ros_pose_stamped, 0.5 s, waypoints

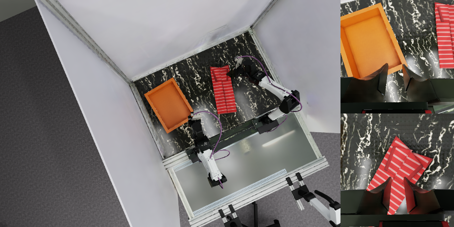R 468 -159 123, 65 35 -68, 28 -93 -22, 30. L 284 262 227, 81 -23 -54, -28 -96 0, 33. Camera 289 420 1354, 7 -2 -100, -42 -91 -1
right_pose: {position: {x: 0.4678, y: -0.1588, z: 0.1231}, orientation: {x: -0.911, y: -0.089, z: -0.370, w: 0.157}}
right_gripper: {position: 0.0297}
left_pose: {position: {x: 0.2845, y: 0.2618, z: 0.2268}, orientation: {x: 0.869, y: -0.123, z: 0.475, w: 0.066}}
left_gripper: {position: 0.0334}

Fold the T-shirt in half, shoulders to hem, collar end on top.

right_pose: {position: {x: 0.5175, y: -0.2049, z: 0.0929}, orientation: {x: -0.838, y: -0.460, z: -0.289, w: 0.059}}
right_gripper: {position: 0.0300}
left_pose: {position: {x: 0.2845, y: 0.2618, z: 0.2268}, orientation: {x: 0.869, y: -0.123, z: 0.475, w: 0.065}}
left_gripper: {position: 0.0341}
